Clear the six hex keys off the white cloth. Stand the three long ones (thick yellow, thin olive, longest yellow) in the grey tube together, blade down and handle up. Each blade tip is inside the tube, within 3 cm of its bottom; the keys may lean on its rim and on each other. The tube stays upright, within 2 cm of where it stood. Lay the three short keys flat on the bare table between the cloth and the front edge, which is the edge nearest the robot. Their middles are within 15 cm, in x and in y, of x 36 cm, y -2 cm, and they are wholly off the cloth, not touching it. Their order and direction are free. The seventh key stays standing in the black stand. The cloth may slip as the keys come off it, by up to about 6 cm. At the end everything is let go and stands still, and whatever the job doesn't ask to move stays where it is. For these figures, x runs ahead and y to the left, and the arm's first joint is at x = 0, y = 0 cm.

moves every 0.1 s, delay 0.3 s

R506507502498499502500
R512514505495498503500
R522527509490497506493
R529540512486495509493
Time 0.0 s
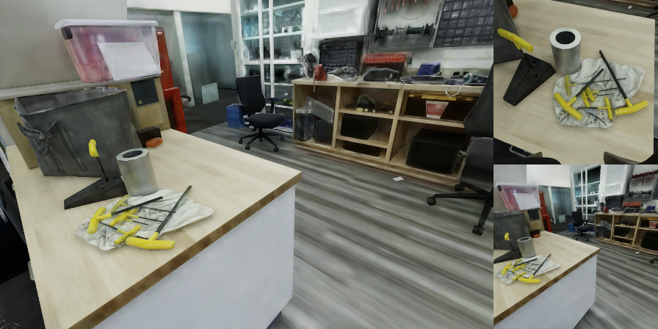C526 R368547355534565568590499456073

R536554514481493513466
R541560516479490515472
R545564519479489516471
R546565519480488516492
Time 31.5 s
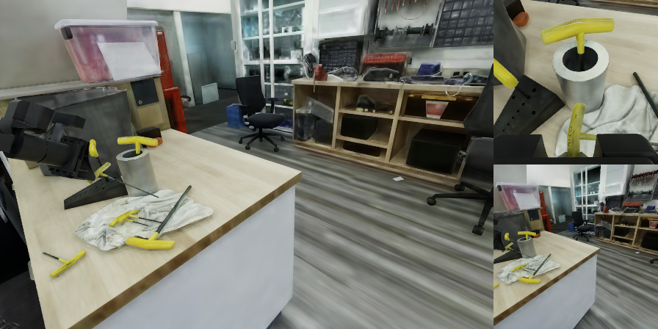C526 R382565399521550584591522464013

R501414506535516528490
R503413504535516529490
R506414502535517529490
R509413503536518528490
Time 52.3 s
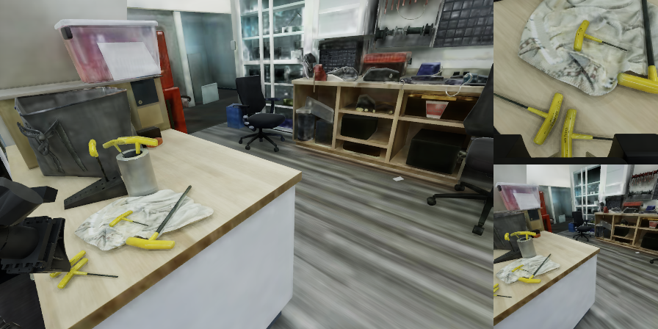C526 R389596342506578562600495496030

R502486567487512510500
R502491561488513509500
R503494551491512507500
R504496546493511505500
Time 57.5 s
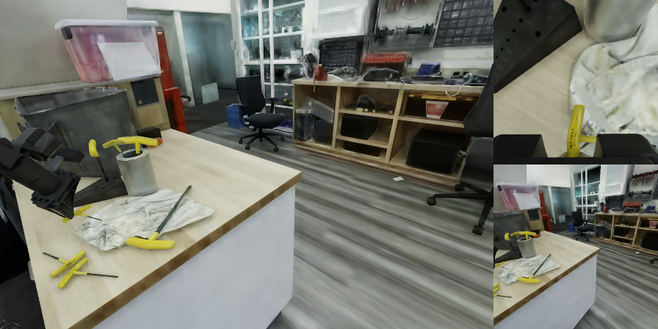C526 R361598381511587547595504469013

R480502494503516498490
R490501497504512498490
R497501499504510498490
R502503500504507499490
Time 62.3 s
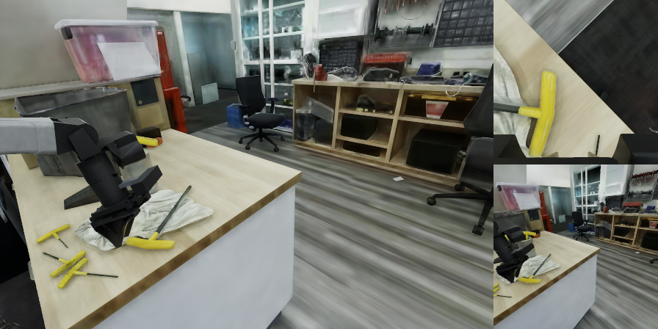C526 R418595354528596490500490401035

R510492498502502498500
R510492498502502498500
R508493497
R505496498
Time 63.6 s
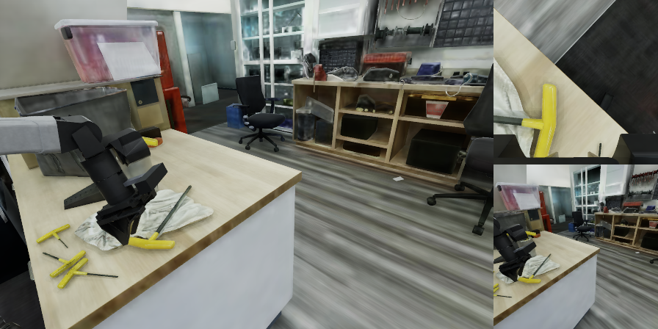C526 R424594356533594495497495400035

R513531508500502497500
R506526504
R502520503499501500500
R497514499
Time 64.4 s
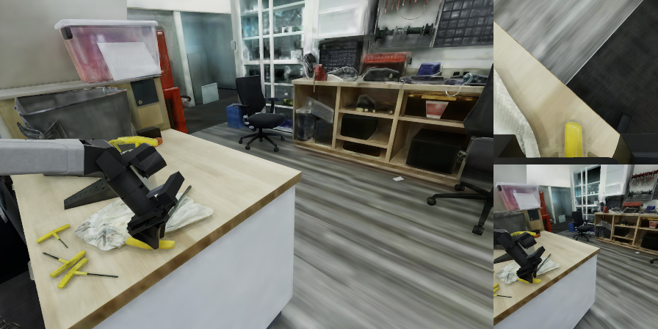C526 R433607363542591498495500400035

R498503500
R498503500
R498503500
R498503500
R498503500
R498503500
R498503500
R498502499
R499502499
R499501499
hold
R499501499
R499502499
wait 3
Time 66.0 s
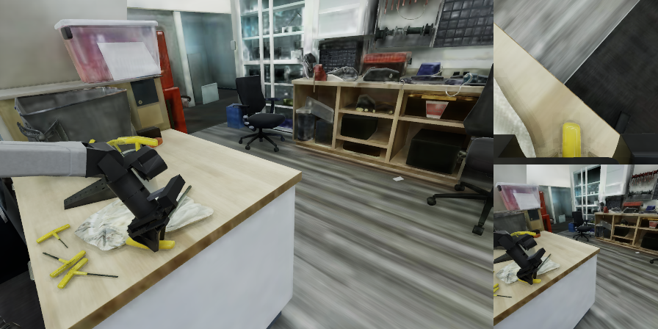C526 R433608362541591497495499400035

hold
R501499501501500500465
R500499501501500500465
R500499500500500500479
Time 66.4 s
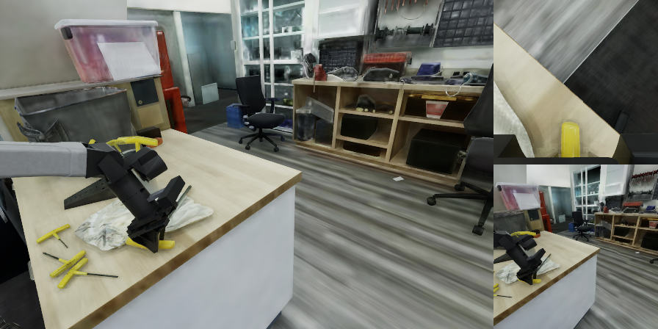C526 R433608362541591497495499400028

R500499500500500500481
R500499500500500500481
R500499500500500500481
R502484503503500498490
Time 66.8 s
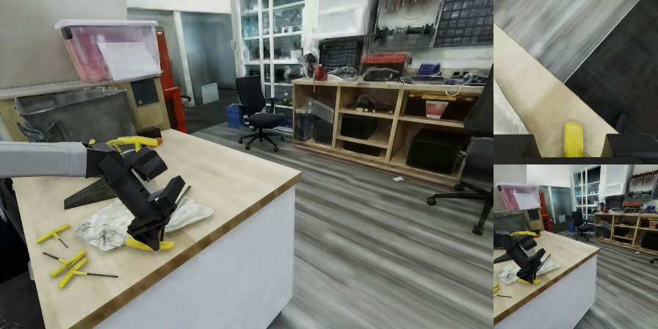C526 R433608362541591497495500400019

R505468505505500495490
R507451506506500492490
R508433507508499489490
R513407508509499482490
R518384510510498476490
R518369511509495470490
R515364515509492467490
R505362521507487463490
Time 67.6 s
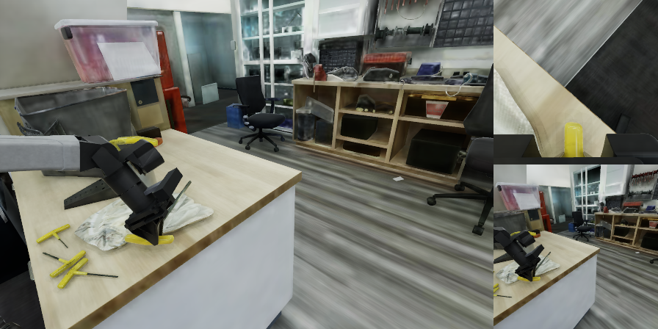C526 R435597362548588499494502400019

R495362523504484462490
R480368523498480461490
R469379520492478462490
R464392518487478463490
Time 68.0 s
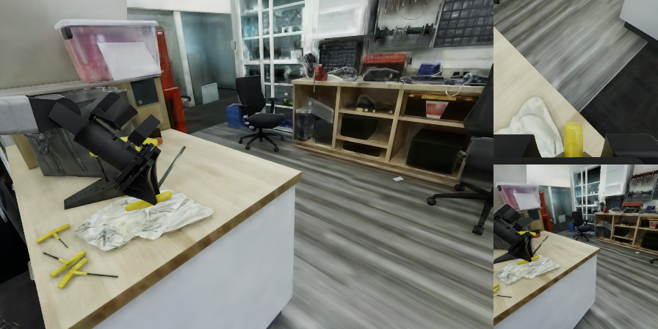C526 R439566369572569510506508401019

R462400516483478463490
R462402514482479463490
R461402512481480462490
R460400511481480462490
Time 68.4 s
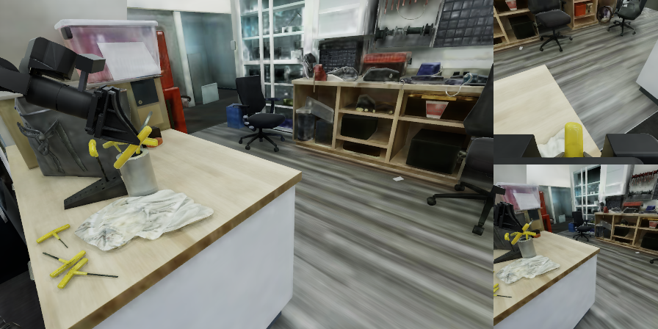C526 R429537381588539528533494406019

R458399510481480461490
R457401511481480461490
R456403512481480461490
R454404515481479460490
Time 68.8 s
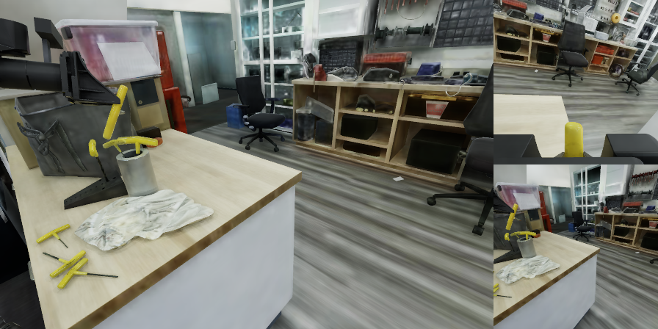C526 R418517393588514545547464419019

R452399519484477459490
R454400519486477457490
R457410520486478457490
R462434521483480456490
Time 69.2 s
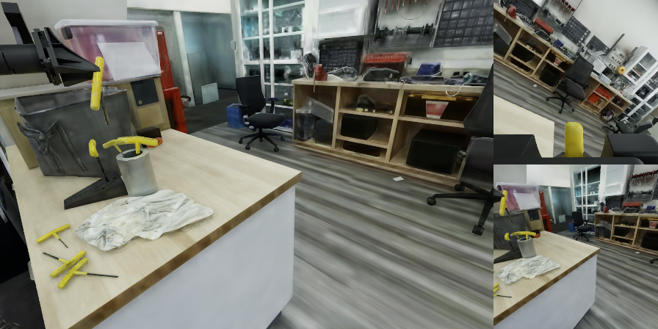C526 R406501402578499563545432443019

R465450524482481456490
R469465524483482458490
R470475523483483460490
R473484519485485465490
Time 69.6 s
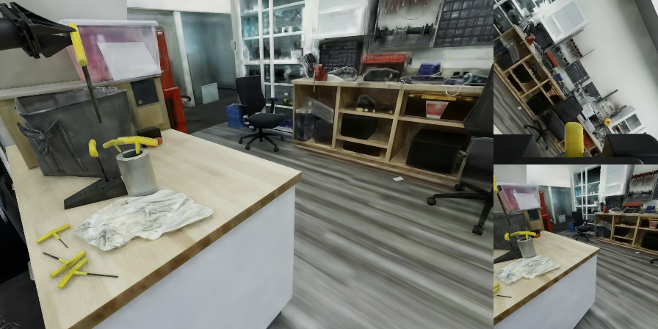C526 R397483409560484579525411463019

R476489515487487469490
R481489510491490475490
R483486505494491479490
R486481500498494484490
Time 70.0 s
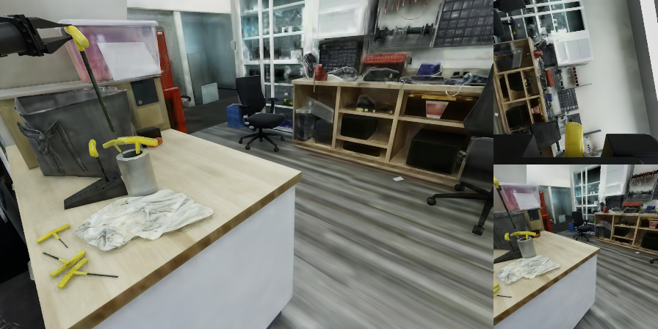C526 R391484417542485589501401483019

R489478497501496488490
R492476494503497491490
R493476493504497493490
R493477493504498494490
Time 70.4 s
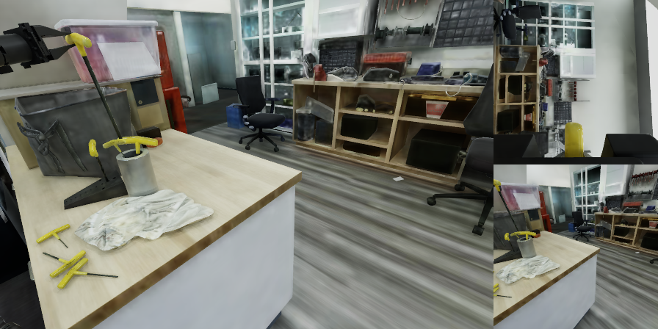C526 R388486420535488593490401491019

R494477493504498494490
R495479492503499495490
R495481493503499496490
R496482492503499497490
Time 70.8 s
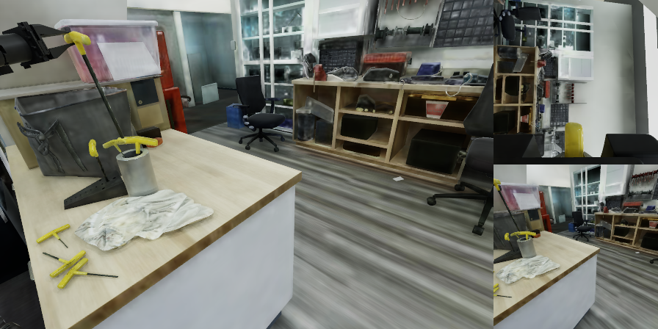C526 R387485420533486593487401490019

R497483492503500498490
R498484492503500499490
R499485492503500500490
R499485492503500500490
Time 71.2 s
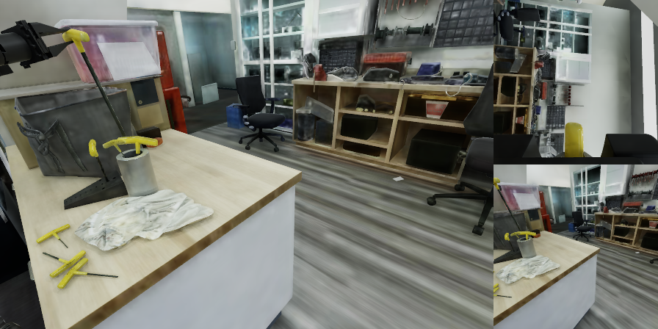C526 R387484420532486594485402490019

R499486492503500500490
R499489494
R500493497
hold
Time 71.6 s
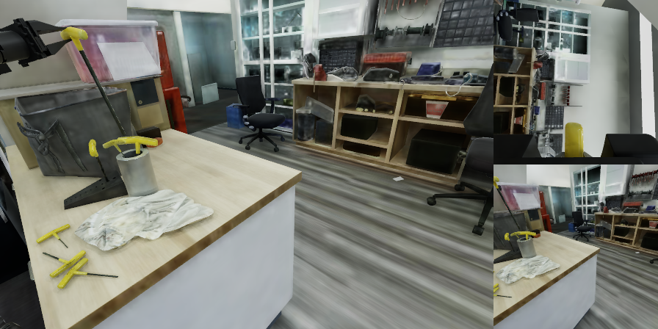C526 R386482419531484594484402489019

R502504502
R502506502
R502506502
R503512506498500501490
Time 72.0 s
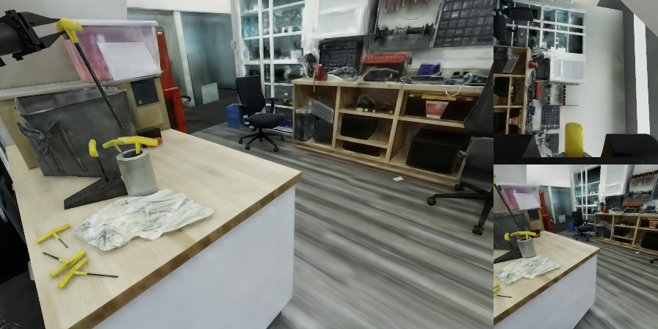C526 R386479418531482593483402487019

R504517510497500501490
R506530517495500502490
R508542524492500503490
R510555531490500503490
R512567537488500504490
R513575540487500504490
R512575538487500504490
R514574530489500504490
R516573524492500504490
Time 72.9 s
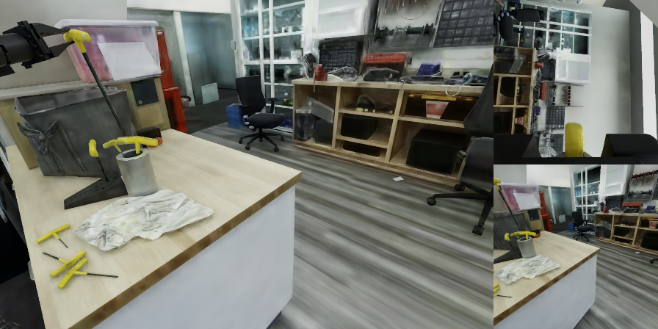C526 R388489423532488594485401493019

R524575518493500505490
R531583518492500508490
R536591516493500511490
R536593515494499514490
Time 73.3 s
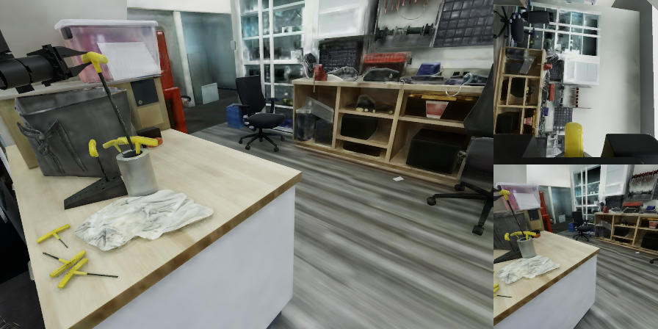C526 R391499428532490594487401494019

R527592513495498515490
R521589510496498516490
R513582509496499514490
R508577510495499512490
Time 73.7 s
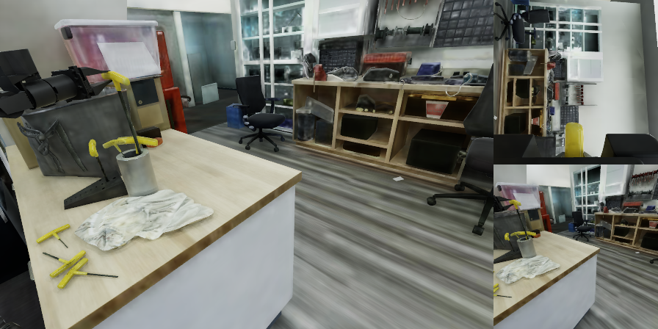C526 R402516429532491594498400491019

R503569510494499509490
R501563510494499507490
R501555509494499506490
R500549508493499505490
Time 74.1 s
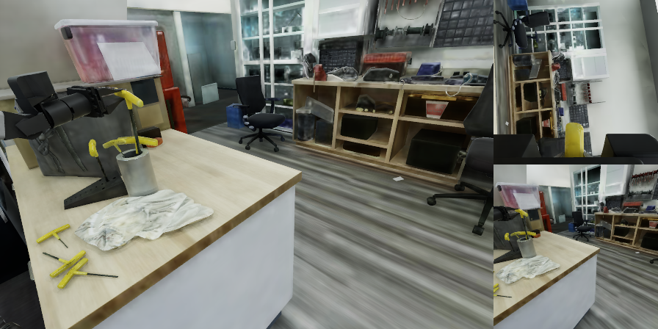C526 R404525429533491594504401489019

R500547508493499505490
R500545508493499504490
R500546508493499504490
R500546508493499504490
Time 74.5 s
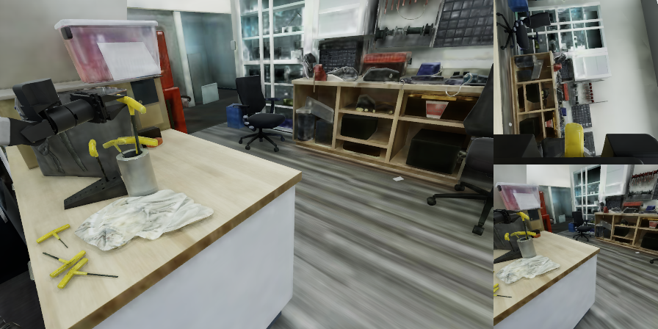C526 R404528430533491594506401489019

R500542507494499504490
R500529504495500503490
R500511501
R500497499
R499497499
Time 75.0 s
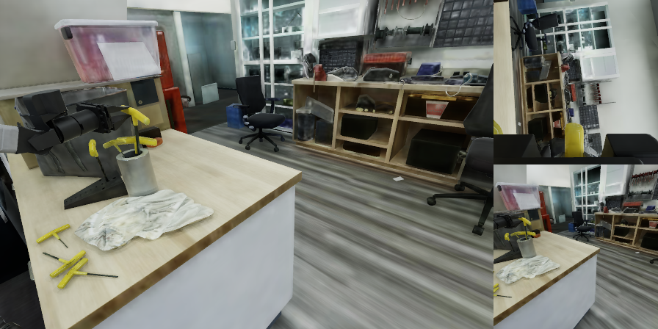C526 R405539432532498595510401495019

R500497499
R500497499
R500497499
R501497499
R501497499
R501497499
R501497499
R501497499
R501497499
R501497499
R501497499
R501497499
R501497499
R501497499
R500497499500500499535
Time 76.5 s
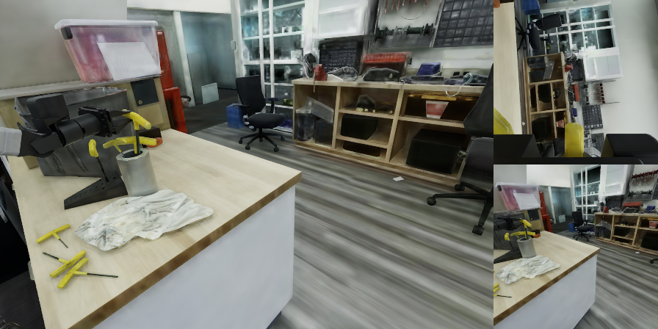C526 R405539432532498595510401495019

R500497499501500499535
R499497500501500500531
R498497501502498501510
R498497501502498501500
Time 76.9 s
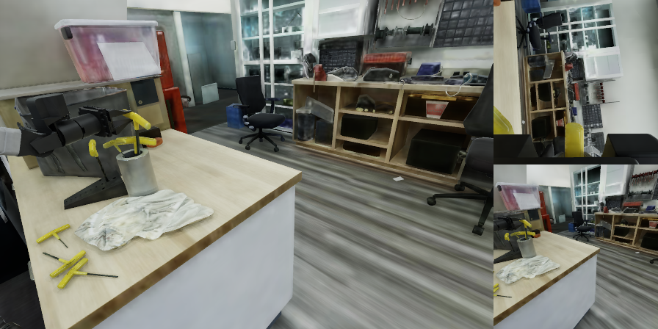C526 R405539431533499594508400496044

R497497501502498501500
R497498501
R498499501
R496493495
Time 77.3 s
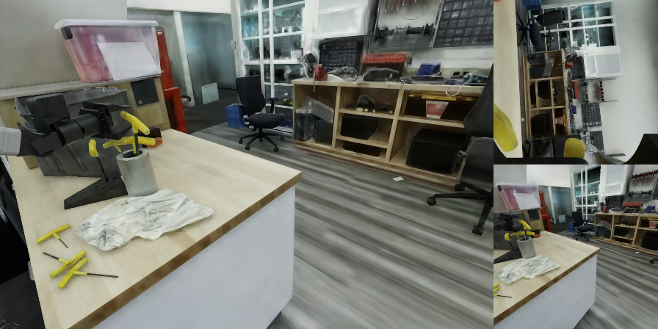C526 R405539431534498594508400495055

R494487488502498501500
R490481477
R488480468
R487480462
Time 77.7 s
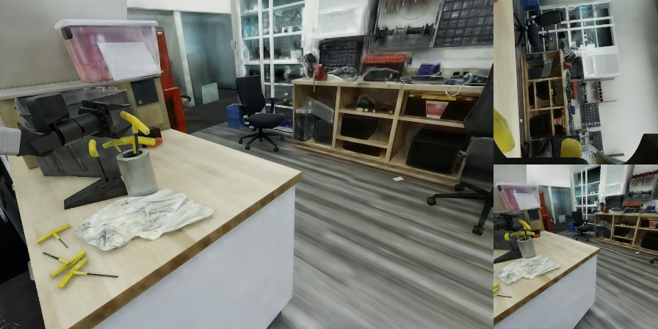C526 R404537430533497594508401494055

R488472456
R490468458503501498500
R492468461503502498500
R496478470
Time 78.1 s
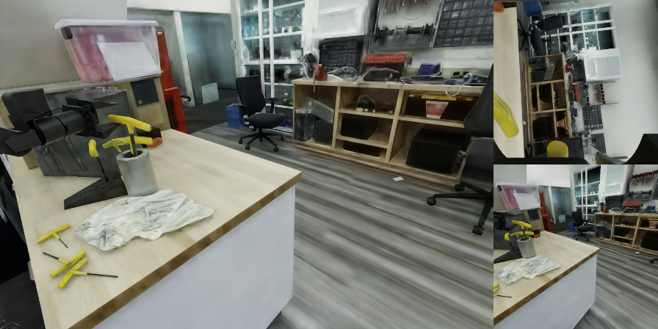C526 R399534420531500595511401496055

R498489478500501499500
R502497486
R504500491
R504499493
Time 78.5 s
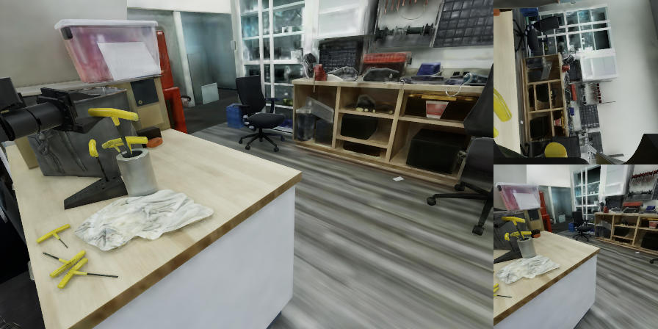C526 R396526410531497595510401494055

R504499493
R504500493
R504499493
R503499495
R502499497
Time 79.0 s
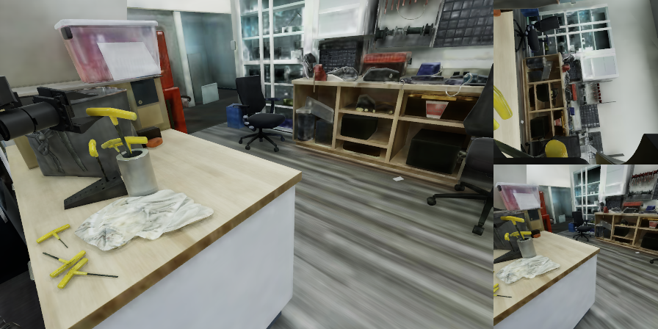C526 R396526410531498595510401494055

hold
hold
hold
hold
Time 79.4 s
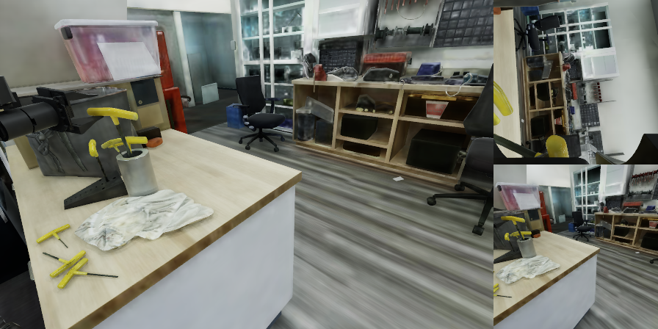C526 R396526409532498595510401494055

R501501502
R501503505
R501505507
R501507509
R501507510
R501510512
R501513514
R501516516
R500519518
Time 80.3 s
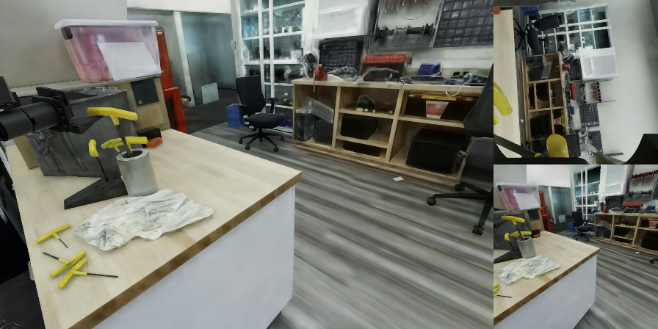C526 R397526409532497595509401493055

R500522519
R500523518
R501526519497500502500
R501528519497501502500
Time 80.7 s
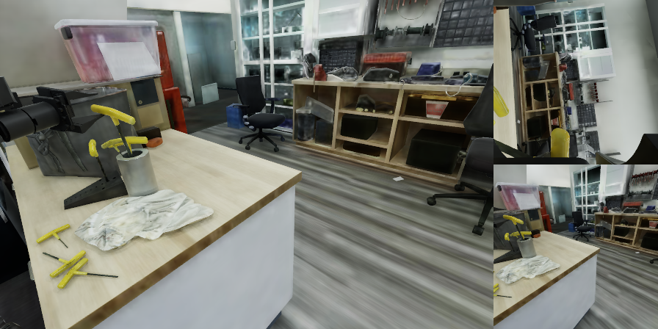C526 R397525409532495595508401492055

R501529520497501502500
R500529520496500502500
R498530520496500503500
R497529521497500502500
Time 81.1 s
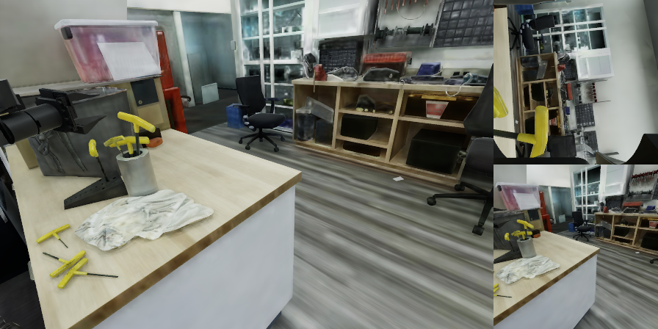C526 R398527410532494594507401491055

R497526520497500502500
R496528520497499502500
R496528519497499502500
R496530520497499502500
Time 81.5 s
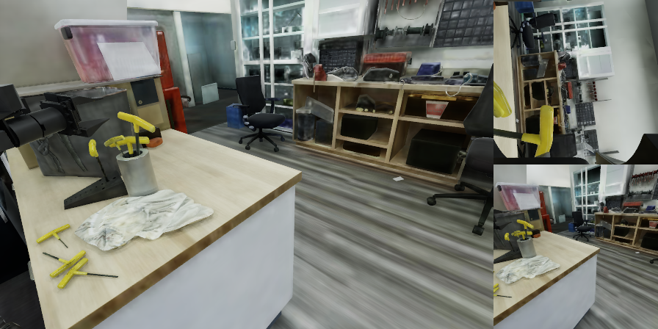C526 R398530411533494594507401491055

R495533520496499503500
R495535520495499503500
R495534519496499503500
R495530518496499503500
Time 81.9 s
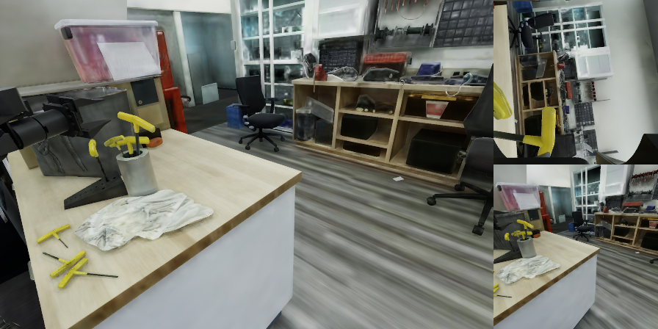C526 R398531412533493594507401491055

R495529517496500503500
R495528516496500503500
R495528516496499503500
R495528516496499503500
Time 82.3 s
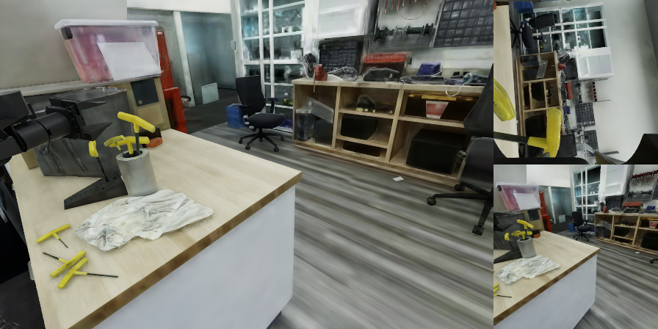C526 R398532413533493594507401491055

R495528516496499503500
R496525514496499502500
R498515509
R500504503
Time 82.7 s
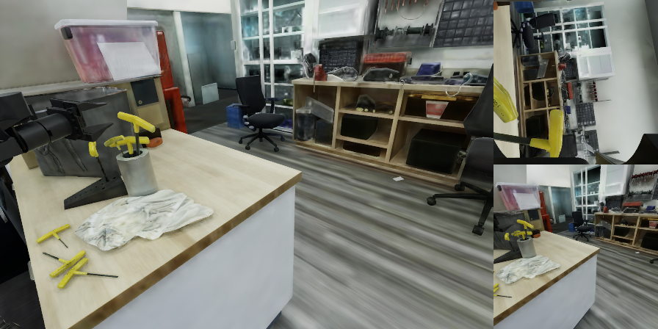C526 R397537416532496595508401493055

R501497501
R500497501
hold
hold
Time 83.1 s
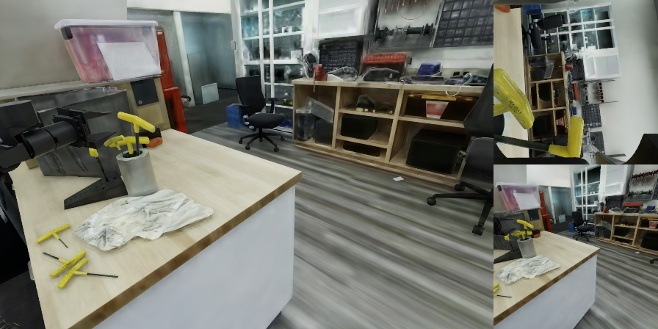C526 R397539417532498595509401495055

R500502500
R500502500
R500502500
R499502500
hold
R500502500
R500502500
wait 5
R496495492501500500500
R492487484
R486483472
R481473461
R480466459505500499500
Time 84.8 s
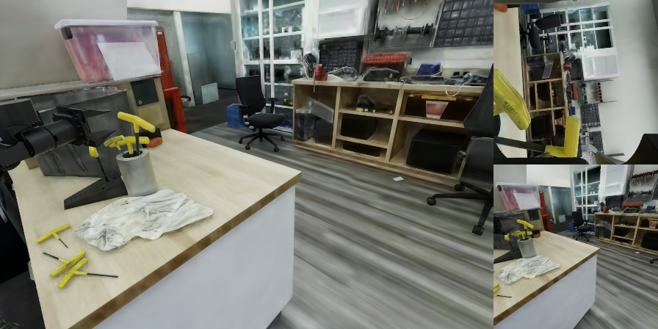C526 R397540417532498595509401495055

R482470461504501499500
R486483469
R490494476500501500500
R494498484
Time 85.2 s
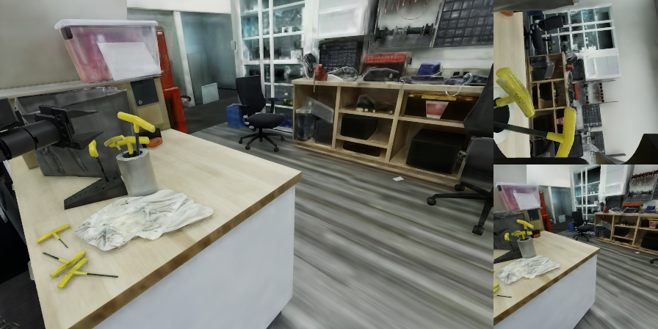C526 R391535406532498595509401495055

R496496488
R497492490
R497491490
R497491490
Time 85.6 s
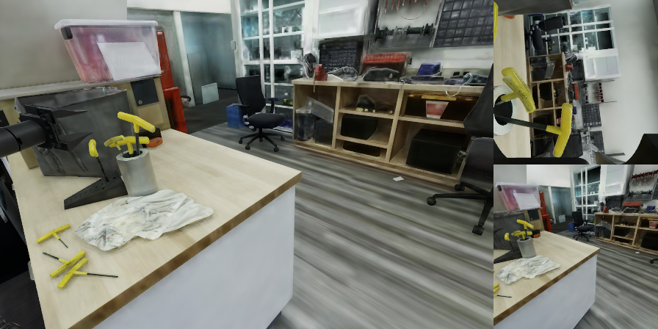C526 R390535403532499595509401496055

R497491490
R498491492
R499494496
hold
